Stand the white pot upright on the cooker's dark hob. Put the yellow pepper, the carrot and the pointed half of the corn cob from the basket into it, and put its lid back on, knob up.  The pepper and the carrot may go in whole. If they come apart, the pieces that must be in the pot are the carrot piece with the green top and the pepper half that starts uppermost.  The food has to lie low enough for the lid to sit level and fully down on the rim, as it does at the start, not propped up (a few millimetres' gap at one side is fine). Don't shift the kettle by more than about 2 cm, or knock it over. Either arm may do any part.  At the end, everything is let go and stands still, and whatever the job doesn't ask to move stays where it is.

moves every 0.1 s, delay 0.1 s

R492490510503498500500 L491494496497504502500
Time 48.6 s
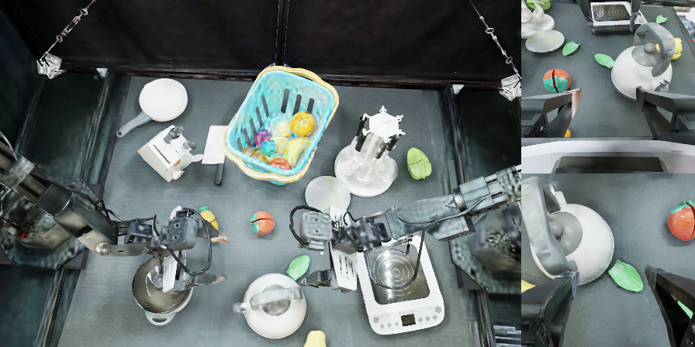C564 R525708303435576491501512599065 L491707305586550498501502600065

R484480521506496500500 L481488493494509504500
R458472521505492500460 L467481488493516508500
R437469515504487500460 L457478485494520510500
R429474505501482502468 L451484483500522513477
R429476500498479504486 L450492483507523514477
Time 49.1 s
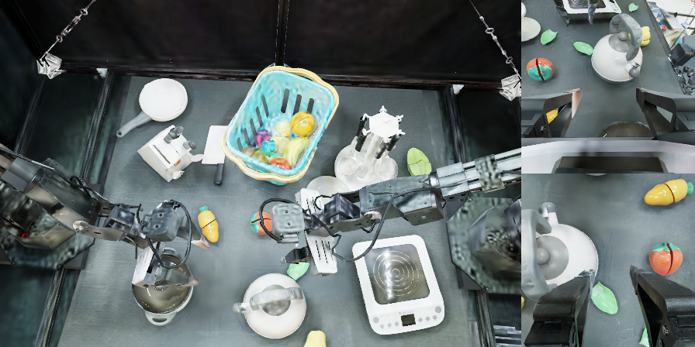C564 R512702309440579488482501598029 L478701300578559477519512597060

R439479498496481506495 L456500485511521514486
R447479500495484507500 L463503488513518513500
R461481500495489507500 L473504490513515510500
R472484501496492506500 L482500490511513507500
R483485502497497505500 L490498492507509504500
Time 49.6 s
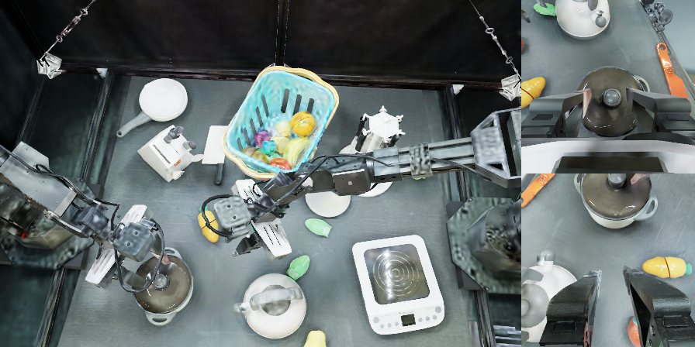C564 R491698308442575470455501589020 L459704296556577470542505590042

R490487502498500503500 L495496493505507502500
R493487503499501503500 L500494494502504500500
R494488503499501503500 L503493495
R494488504499501503500 L505492495
R495488503499501503500 L506492495
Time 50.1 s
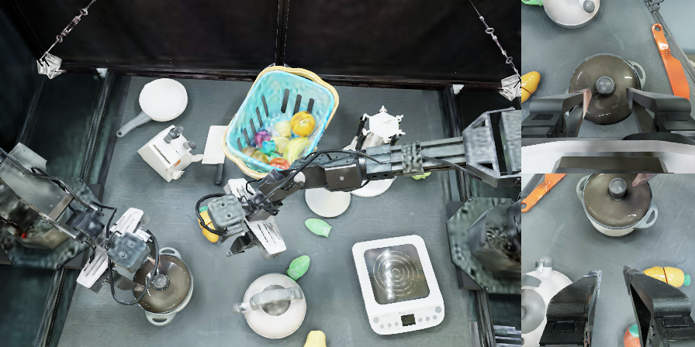C564 R489698308442574467452501588020 L456705295550582471548501588042

R495489503499502502500 L505493495
R495488503499502502500 L505493495
R494488502499501503500 L505493495
R494488503499501503500 L505493495
R495488503498502502500 L505493495
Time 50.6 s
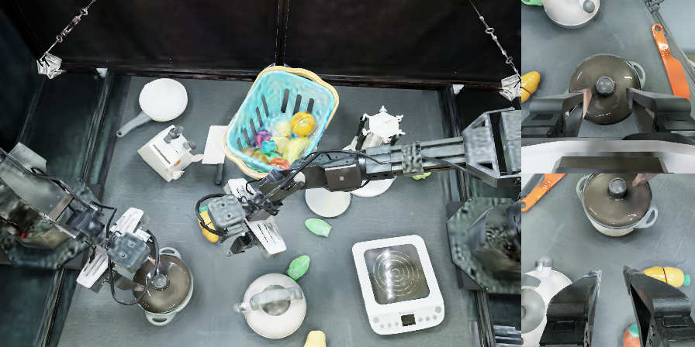C564 R489698308442574467452501588020 L456705295550582471548501588042

R495488503499502502500 L505493495
R495488503499501503500 L505493495
R495489503498501503500 L505493495
R495488503499502503500 L505493495
R495489504499502502500 L505493495
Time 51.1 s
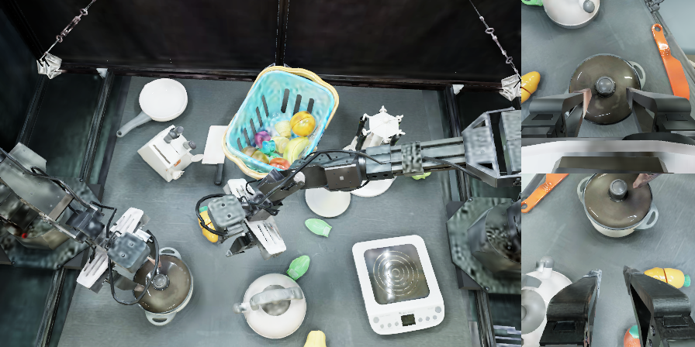C564 R488698308441574467452501588020 L456705295550582471548501588042

R496489504 L505493495
R496489503 L505493495
R495488503498502502500 L505493495
R495489503498502502500 L505493495
R495488503498502502500 L505493495
R495488504499502502500 L505493495
R495488504499502502500 L505493495
R495488503499502503500 L505493495
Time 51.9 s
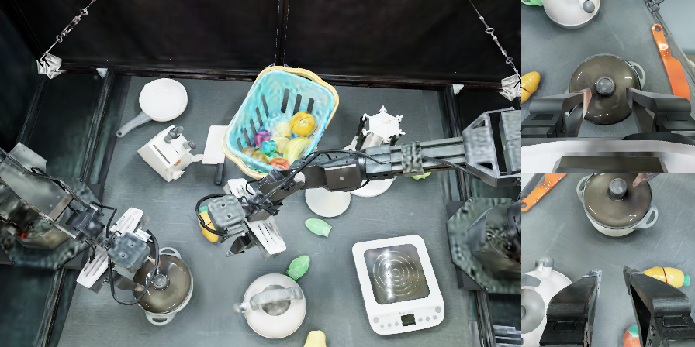C564 R489698308442574467452501588020 L456704295550582471548501588042

R494487503498502503500 L504495496
R495488503498501502500 L503497498
R496488503 L502498499
R495489503 L501498499
R495488505499502503500 L502499499
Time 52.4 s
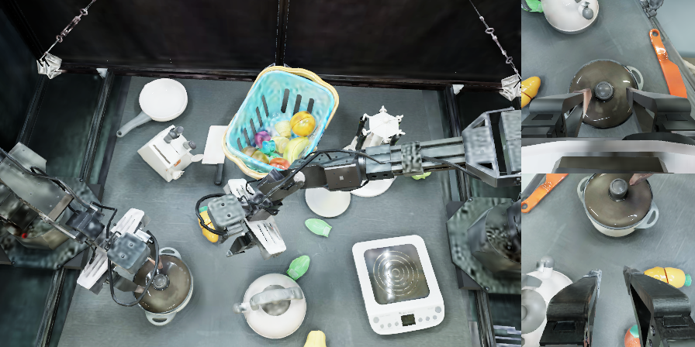C564 R489698308442574467452502588020 L457703294551581470549501587042

R495487504499502503500
R495488504499502503500
R496489503
R496489504
R496489503
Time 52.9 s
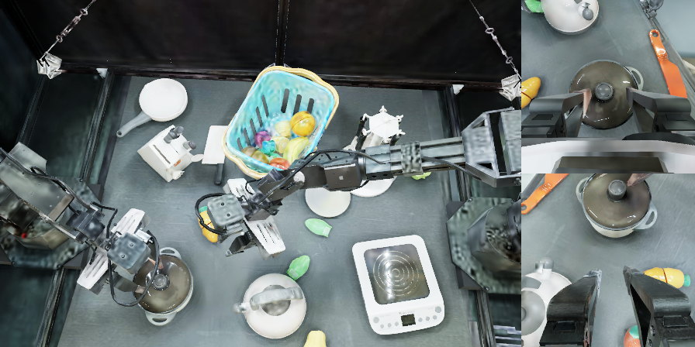C564 R488698308441574467453502588020 L457703294551581470549501587042

R496489504
R496489503
R496489503
R496489502
R496489503 L505499499497499493500
R496489502 L511500499494498487500
R496489503 L507512500495498491500
R497489502 L501523501498499496500
R496489503 L497527503
R496489503 L496525503
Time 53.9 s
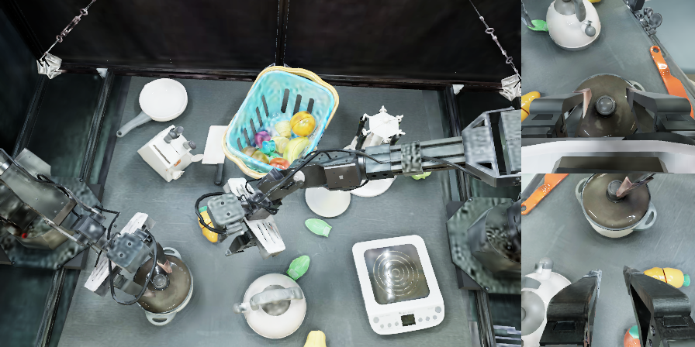C564 R488698308441574467453502588020 L461705292561571466548500588042

R496489503 L495517504
R496489503 L495510504
R496489503 L496507505500498502494
R497491502 L496506505500498502494
R498492501 L495506504500499502488
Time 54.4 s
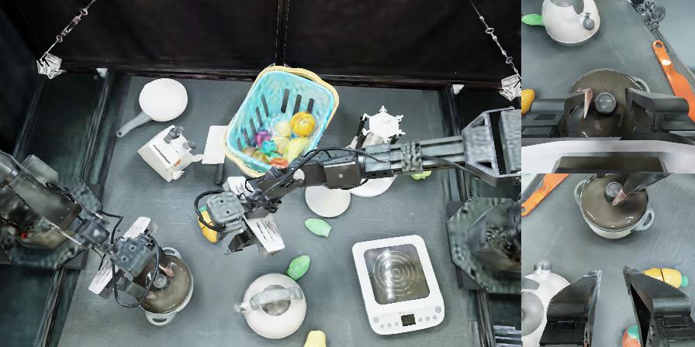C564 R488697309440573467453502588020 L461709292561571466549500587038

R499494499 L495505504500499502488
R499493500 L495506505500499502488
R499493499 L496506505500498502488
R499493500 L495506504500499502488
R499494499 L495505504500499502494
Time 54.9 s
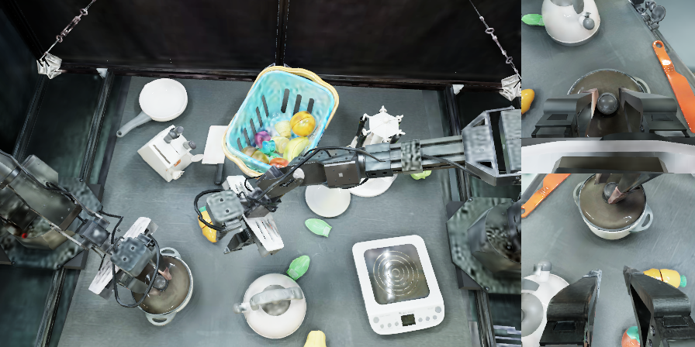C564 R487697309440573467453502588020 L461709292561571466549500587024

R499494500 L495505504500499502494
R499495500 L494491500501501502494
R500495500 L492478497501502503504
R500495500 L483472475502511504500
R500496500 L473474454503520505500
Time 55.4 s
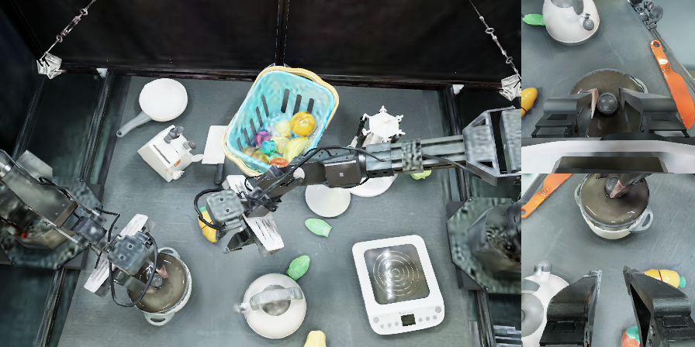C564 R487696309440573467453502588020 L460705291559573466550500587024

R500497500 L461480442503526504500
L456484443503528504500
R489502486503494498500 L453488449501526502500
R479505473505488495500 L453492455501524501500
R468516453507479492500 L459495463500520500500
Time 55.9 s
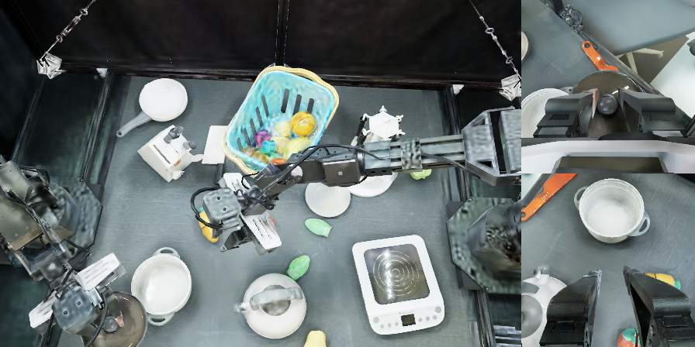C564 R485694308441573467451500587020 L441697269538578450579501561021

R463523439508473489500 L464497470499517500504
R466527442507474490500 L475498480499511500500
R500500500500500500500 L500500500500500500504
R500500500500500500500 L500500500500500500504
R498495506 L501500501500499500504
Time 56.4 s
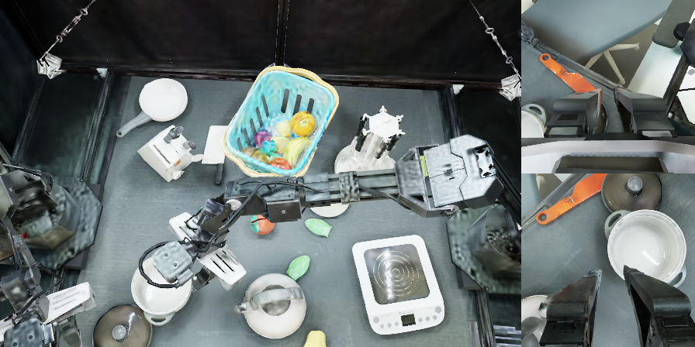C564 R473699293457581459431500572020 L430696260528577443589501545011

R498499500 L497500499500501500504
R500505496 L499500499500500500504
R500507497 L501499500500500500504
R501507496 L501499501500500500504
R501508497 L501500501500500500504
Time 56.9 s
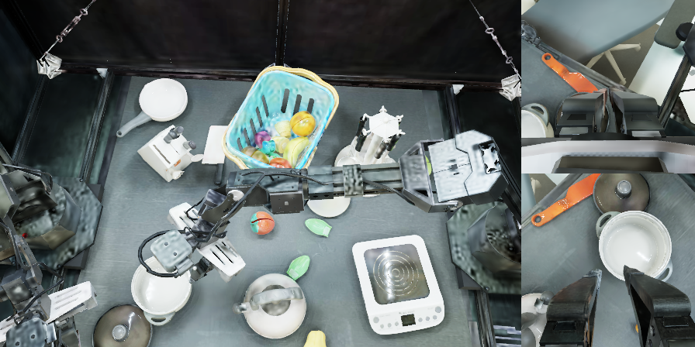C564 R472696295456580459431499572020 L430696260528577443589500545000

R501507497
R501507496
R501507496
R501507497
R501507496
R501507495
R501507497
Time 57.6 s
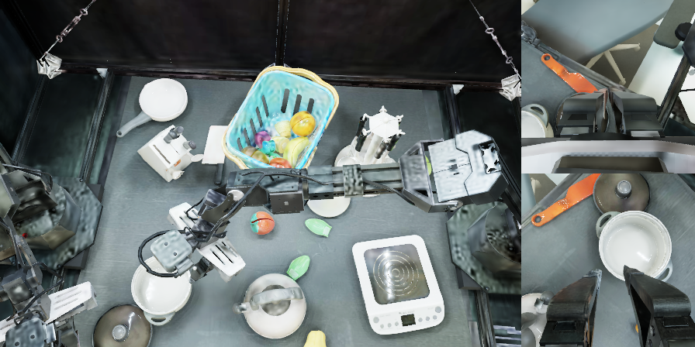C564 R472696295456580459431499572020 L430696260528577443589500545000

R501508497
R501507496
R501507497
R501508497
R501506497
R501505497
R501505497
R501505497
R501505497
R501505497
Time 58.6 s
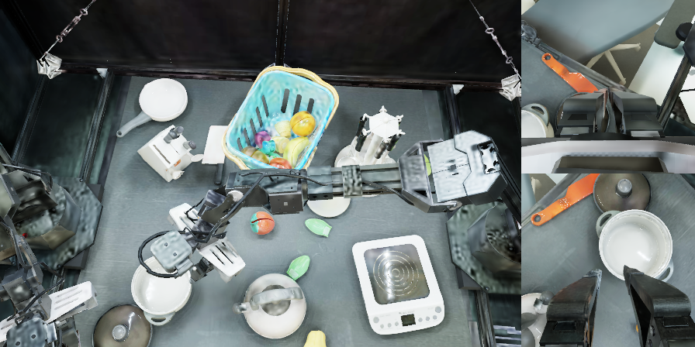C564 R472697295456580459431499572020 L430696260528577443589501545000

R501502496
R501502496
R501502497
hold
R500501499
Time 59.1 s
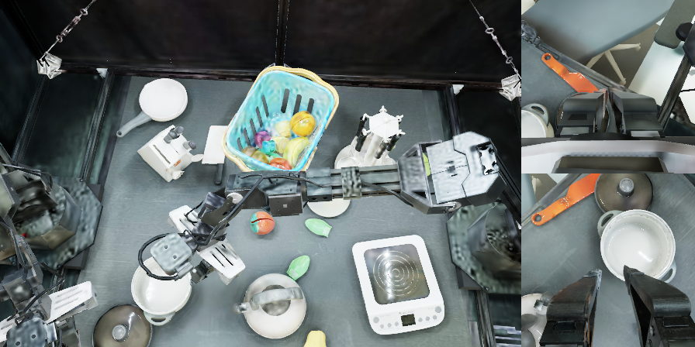C564 R472698294457580459431499572020 L430696260528577443589501545000

R501500500
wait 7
R494509487501496498500 L500499499500500500540
R488516474502492496500 L500500500500499500540
R487527471502491496500 L500500500500500500530
R490532473502492497500 L499499499500500500510
R494531485501496499500
R496528495
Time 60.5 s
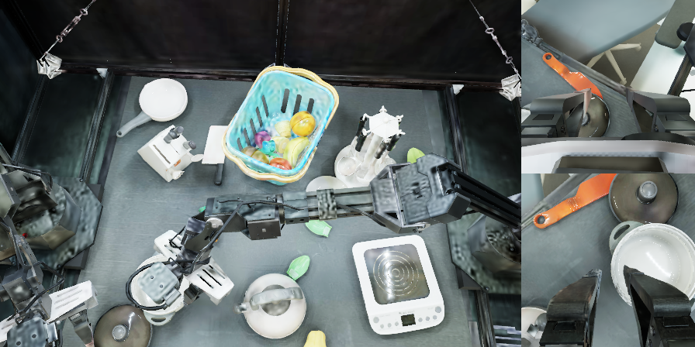C564 R469708286465584457424502565020 L430696260529577444589500546041

R497522499
R500521499
R501515500
R501508500
R501505500500500499479
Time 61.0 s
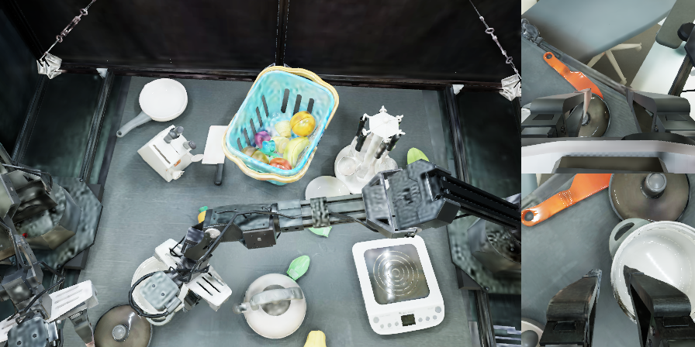C564 R467715285465583457424501565020 L430696260529577444589500546041

R501504500500500499479
R501503500500500499491
R501503500
R501503500
R501503500
R501487500 L508514511500495500500
R501471500 L516529522500490501500
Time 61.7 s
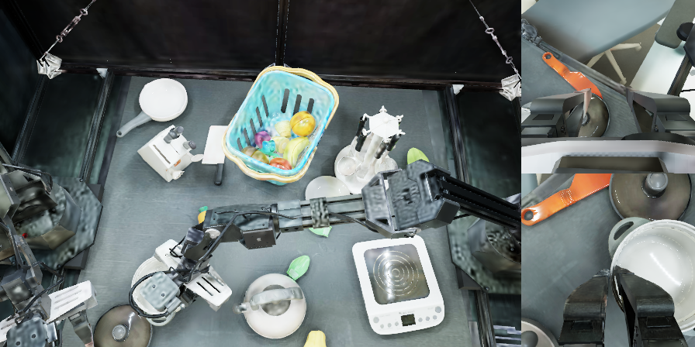C564 R468715285465584457424501565004 L430696260529577443589500546041

R512449502500497501497 L521543531500487501500
R523432504500495502497 L522551534500486501500
R537422507501492503497 L514545525501490501500
R545423510501491502497 L507536516501494501500
R552429512501490501497 L501523510501497501500
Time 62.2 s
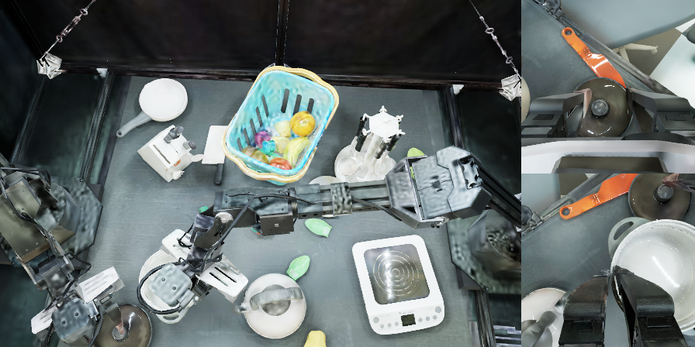C564 R478696285471585456419502558004 L438711269537576447581501559041

R555435514501490501497 L499513508
R562445515500490501497 L499507508
R568454515500490500497 L498507508
R573468515500490500497 L499506507
R576479516500490500497 L499506507
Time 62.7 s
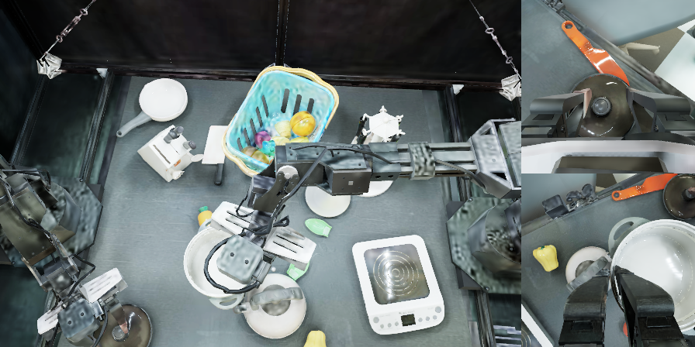C564 R504672289478586453410501544004 L439715269538576448580501560041

R578489516499490500497 L499506507
R579497516499490499497 L499505507
R579503515498490499497 L498506508
R579507514499490498497 L499504506
R577515514498490498497 L499504505
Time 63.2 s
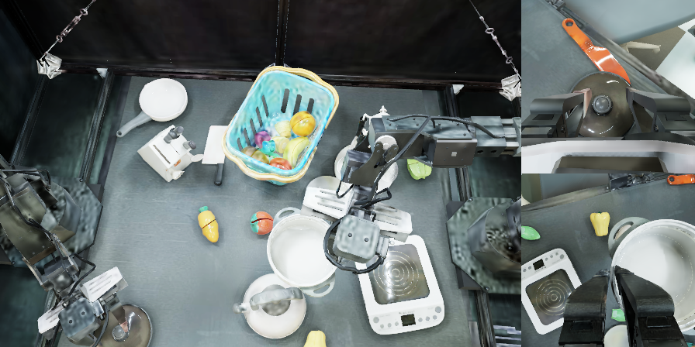C564 R539668294486585450404500527004 L439715270538577448580501560041

R576523513498490498497 L499504505
R572535512498491497497 L500503504
R568542511498491497497 L499503504
R564550510497491497497 L499504505
R560553510497491497497 L500503504
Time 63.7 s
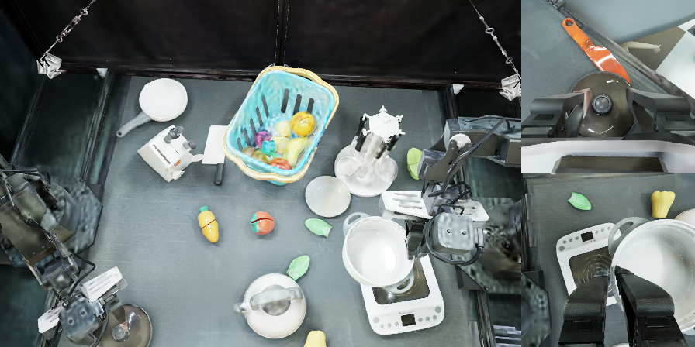C564 R571679298494585447400499510004 L439715270538577448580501560041

R548551507497493496497 L499503505
R538548505497495496497 L499503505
R523539503498498496497 L499504505
R513532501498500496497 L499504505
R507521500498501496497 L500503504
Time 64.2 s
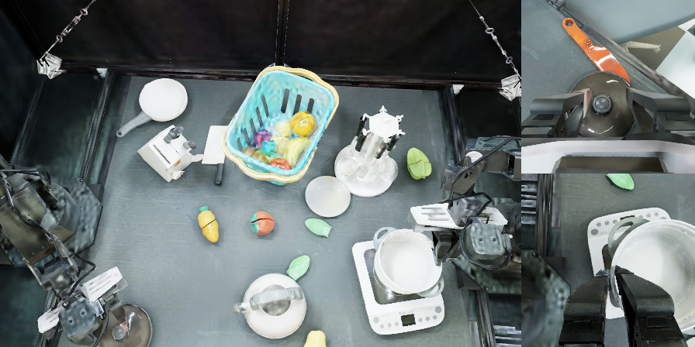C564 R587697300498584446400498500004 L439715270538577448580501560041

R505512499498501495497 L499503504
R504507499498501496497 L499504505
R504506499498500496497 L499503505
R504506499498501496497 L499503504
R504505499498501496497 L499503504
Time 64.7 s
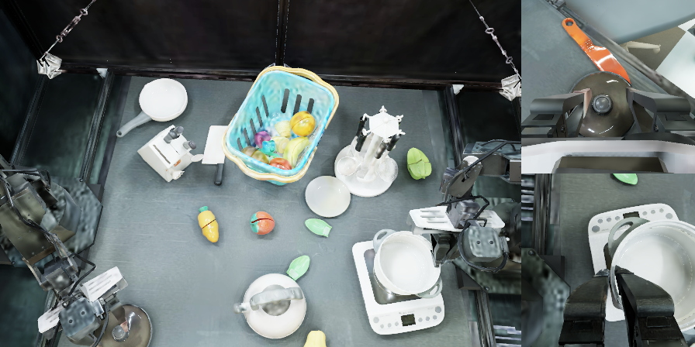C564 R588699300498584446400498500004 L439715270538577448580501560041

R504505499498501496497 L499503504
R504505498498501495497 L499503504
R504505498498501495497 L499503504
R504505498498501496497 L499503504
R504505498498500496497 L500503504
R504505499498501496497 L500501503
R504505498498500495497
R504505498498501495497
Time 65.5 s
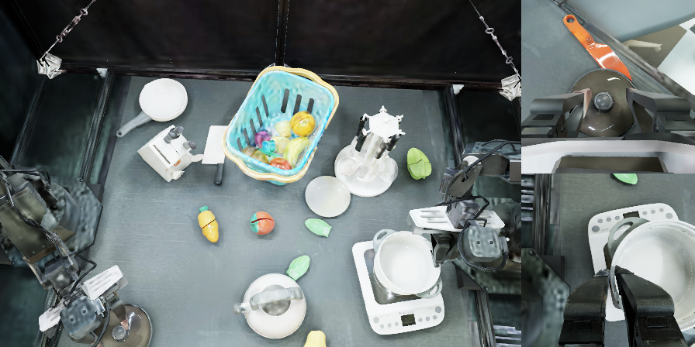C564 R588700300498584446400498500004 L439716271538577449579501561041

R504505498498500496497
R504505499498501496497
R504505499498500496497
R504505498498500496497
R504505498498500496497
R504505498498501495497
R504505499498501496497
R504505499498501496497
R504504498498500496497
R504505498498501496497
R504505498498500496497
R504505498498500495497 L504505502497499497500
R504505498498501495497 L508508504494497495500
R505514498498501496497 L507514504495497496500
R506523499498500496497 L503517502498498498500
R506526499498500496497 L501516500
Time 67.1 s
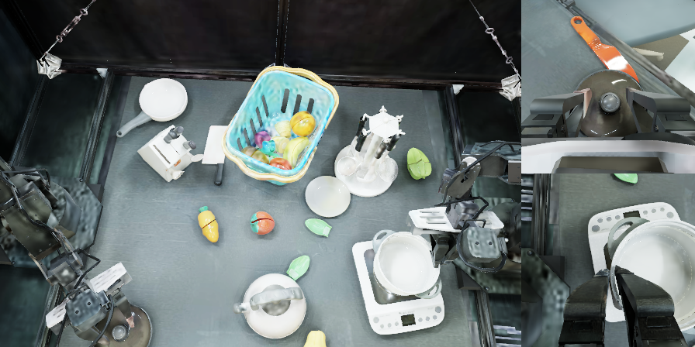C564 R588701300498584446400498500004 L441719272543573446577502564041

R506524498498501495497 L500514500
R505516498498501496497 L499508500
R505510498498501496497 L498504500
R505507498498500495515 L498503500501501500492
R506505498498500495515 L498502500501501500492
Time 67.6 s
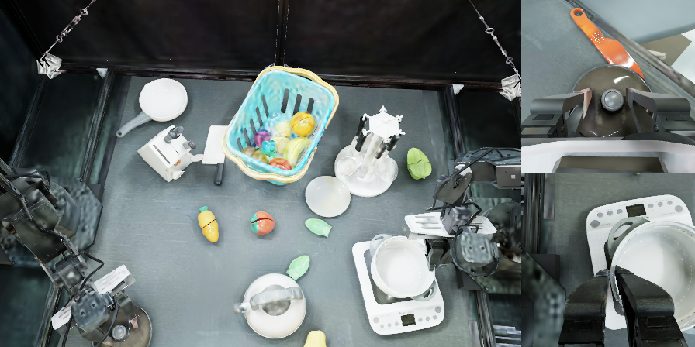C564 R588707300498584446400498500005 L441723272544572446577501564040

R505505498498500496511 L499501500501501500484
R505504498498500496500 L498501500501501500484
R505505498498500496500 L498501499500501499484
R505504498498500496500 L499500499500501499485
R505504498498500496500 L499500499500502499492
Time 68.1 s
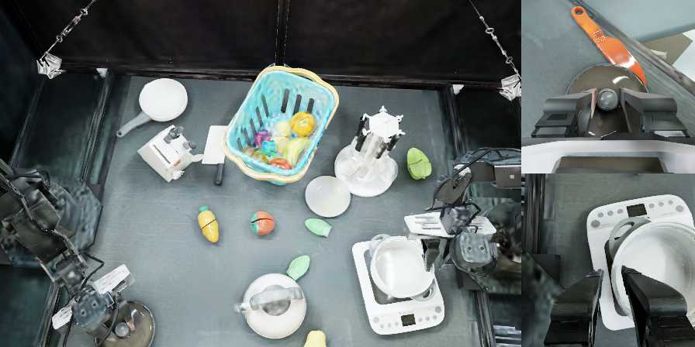C564 R588707300498584446400498500016 L441723272544572447576501565025

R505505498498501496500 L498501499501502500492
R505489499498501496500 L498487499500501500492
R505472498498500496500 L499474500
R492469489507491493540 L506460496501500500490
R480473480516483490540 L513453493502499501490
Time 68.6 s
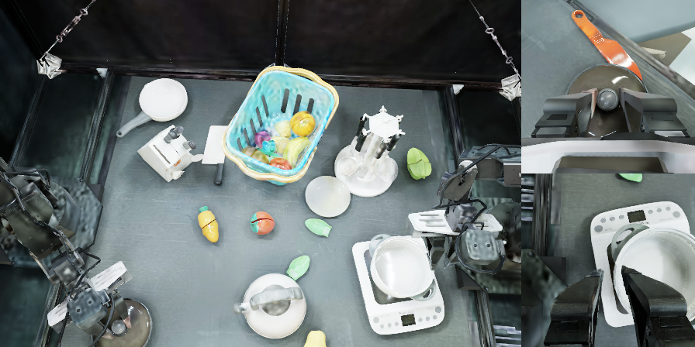C564 R588701300500584446400500500023 L441718273543573447577501564023

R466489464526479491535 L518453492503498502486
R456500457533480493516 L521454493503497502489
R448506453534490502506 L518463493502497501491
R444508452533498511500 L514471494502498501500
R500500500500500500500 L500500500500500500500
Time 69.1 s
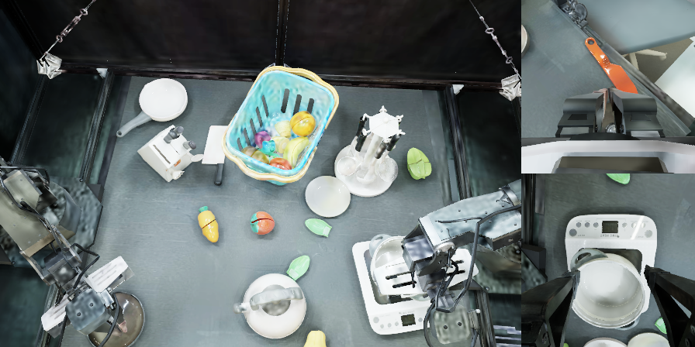C564 R571696285514598487402512484063 L446702271542578452574501567000

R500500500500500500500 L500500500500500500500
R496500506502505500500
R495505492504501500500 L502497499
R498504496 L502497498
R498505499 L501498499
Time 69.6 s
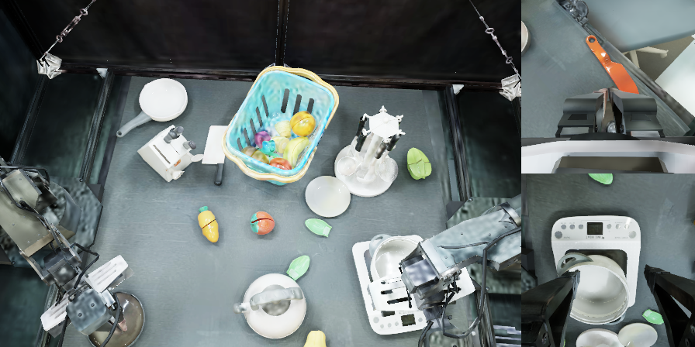C564 R569695283511599491402509485063 L446703272541579454574501567000

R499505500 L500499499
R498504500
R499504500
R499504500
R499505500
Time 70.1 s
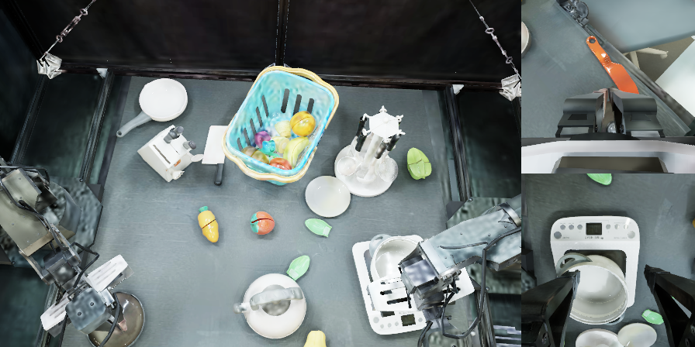C564 R568695283511599491402509485063 L446702272541578453574501567000

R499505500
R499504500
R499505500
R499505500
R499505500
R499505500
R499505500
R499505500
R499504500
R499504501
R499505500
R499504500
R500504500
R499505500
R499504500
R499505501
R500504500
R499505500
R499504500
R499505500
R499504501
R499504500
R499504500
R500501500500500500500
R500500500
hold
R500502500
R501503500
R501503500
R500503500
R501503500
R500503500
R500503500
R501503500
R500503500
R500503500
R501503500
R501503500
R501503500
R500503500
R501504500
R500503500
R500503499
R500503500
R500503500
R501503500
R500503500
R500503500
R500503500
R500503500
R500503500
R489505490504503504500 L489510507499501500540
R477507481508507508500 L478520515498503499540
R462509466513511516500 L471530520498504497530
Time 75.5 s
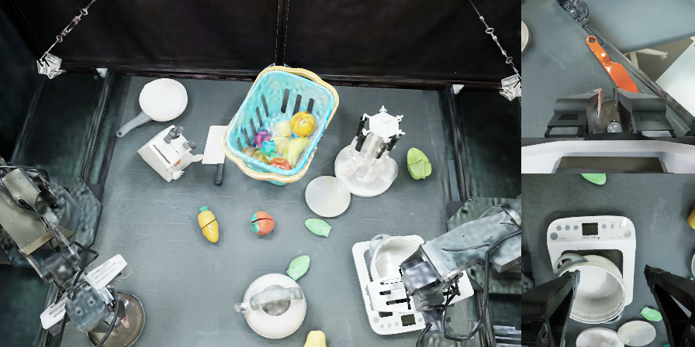C564 R566695281507599493401506489063 L445704273542577452574502567021

R451510457515513521500 L470535520497504497511
R447510453515513524500 L478532514497503497500
R446509454515513524500 L487527508497501497500
R453513465512510521500 L493518505
R460516474509507518500 L496511504
